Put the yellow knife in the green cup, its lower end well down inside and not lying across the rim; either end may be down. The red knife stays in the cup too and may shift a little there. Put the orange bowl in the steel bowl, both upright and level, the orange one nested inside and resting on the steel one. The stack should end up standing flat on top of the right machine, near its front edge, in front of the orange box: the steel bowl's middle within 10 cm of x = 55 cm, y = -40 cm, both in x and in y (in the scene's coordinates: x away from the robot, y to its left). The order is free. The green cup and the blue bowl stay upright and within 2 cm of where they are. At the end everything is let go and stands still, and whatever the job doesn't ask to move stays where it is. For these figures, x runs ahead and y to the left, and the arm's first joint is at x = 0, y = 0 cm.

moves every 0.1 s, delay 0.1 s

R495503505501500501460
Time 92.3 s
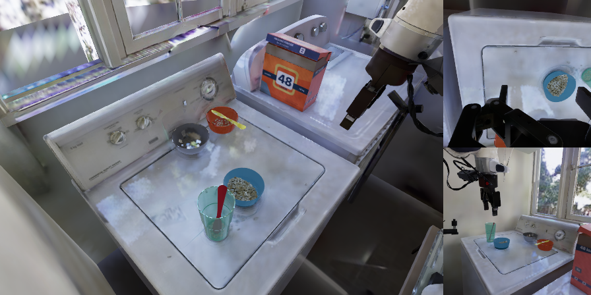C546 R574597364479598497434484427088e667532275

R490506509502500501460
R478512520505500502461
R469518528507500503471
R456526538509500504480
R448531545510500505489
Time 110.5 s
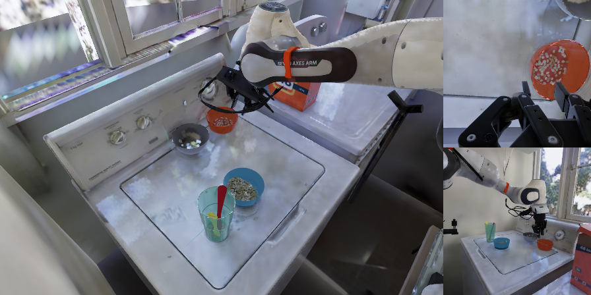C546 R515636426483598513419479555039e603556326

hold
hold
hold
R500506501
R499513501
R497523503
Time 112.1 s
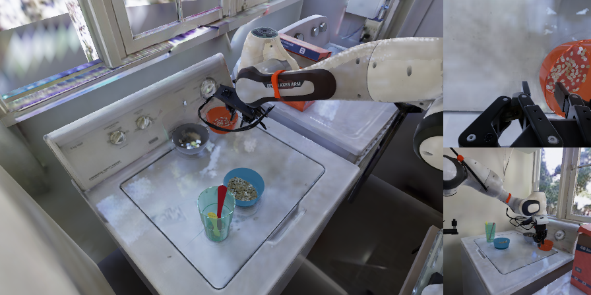C546 R515652428486598513419481556039e599562329

R492498499499500504500
R492498499499500504500
R492498499499500504500
R493498498499500503500
R496499499
R498499499
hold
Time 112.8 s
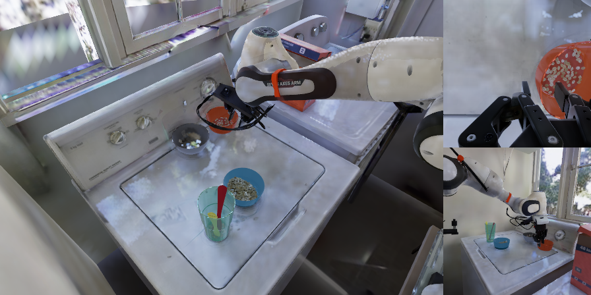C546 R514652428483598513420479557039e600562330

hold
R499500499500499501462
R499500499500499501462
R499501499500499500465
R500501499499499500474
R500501499499499500483
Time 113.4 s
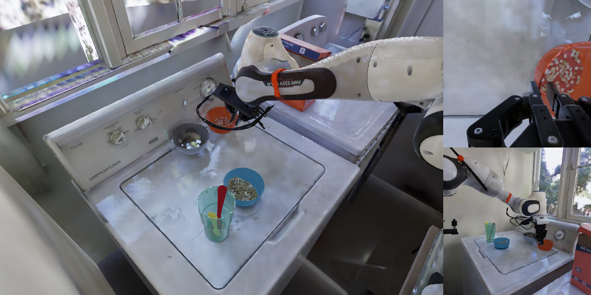C546 R513652428483598513420479557013e600562330

R500501499499499500493
R501493499
R501486498
R502468497
R505453494
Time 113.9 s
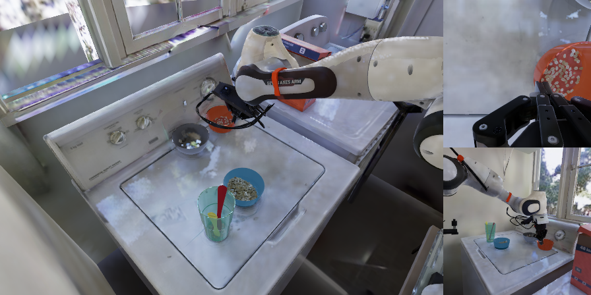C546 R513650429482598513421478557003e600562330

R500443485
R496438477
R483455464
R470476454
R462495448501501496498
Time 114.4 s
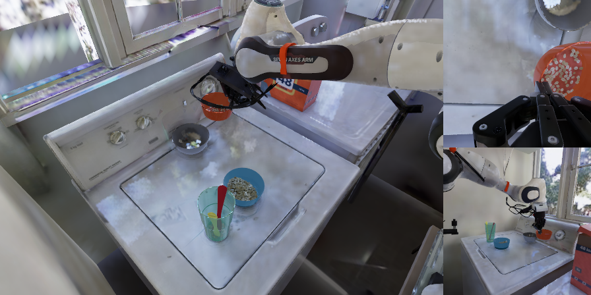C546 R508632424479597511420476556003e602558327

R458506447501501496498
R461508452502501496498
R464508459502501496498
R472506472503501496498
R479504481503501497498
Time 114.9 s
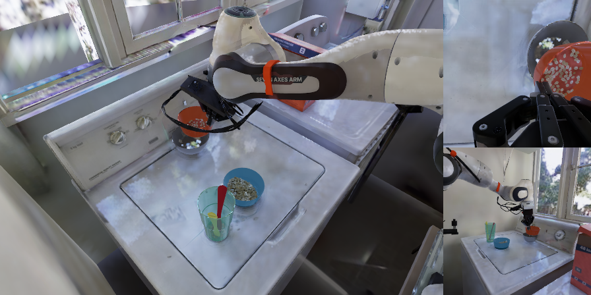C546 R491633403480597510420478556003e597558320

R490503492503501497498
R497501500503502497498
R502500504503502497498
R503499504503501497498
R504499504503501496498
